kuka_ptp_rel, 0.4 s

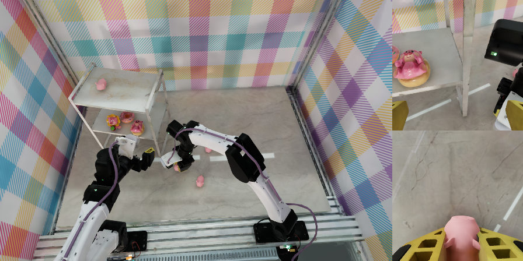R joints 46 136 112 -61 -21 -74, 293 78 27, -20 30 -93, 86 51 -2, 22. L joints -11 43 29 -7 13 6, 291 210 222, 85 -39 -34, -42 -91 -1, 84. Camera -161 28 977, 56 -3 -83, -6 -100 0

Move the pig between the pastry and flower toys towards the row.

R: PTP_REL {A1 0.00, A2 0.14, A3 -0.60, A4 0.82, A5 -0.01, A6 0.01}
R: GRIP(10.1)
L: PTP_REL {A1 -34.81, A2 -1.24, A3 -0.87, A4 -6.25, A5 -29.24, A6 -14.79}
L: GRIP(73.0)
